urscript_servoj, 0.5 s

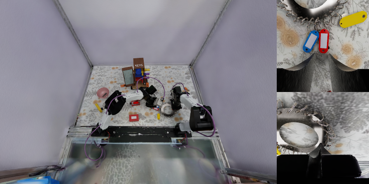R joints 4 81 41 -47 1 1, 185 -296 24, 7 -1 -100, 5 -100 1, 0. L joints -53 124 89 -33 32 52, 229 -110 18, -21 -57 -80, -93 37 -2, 32. Camera -173 -1 957, 51 2 -86, 1 -100 -2
servoj([0.0725, 1.4053, 0.7232, -0.8257, 0.0115, 0.0217]) # right
rq_move(255) # right
servoj([-0.9334, 2.1590, 1.5565, -0.5705, 0.5518, 0.9094]) # left
rq_move(164) # left

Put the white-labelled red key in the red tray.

servoj([0.0778, 1.4494, 0.6993, -0.7838, 0.0095, 0.0184]) # right
servoj([-0.9660, 2.2034, 1.6092, -0.5673, 0.5711, 0.8877]) # left
rq_move(255) # left
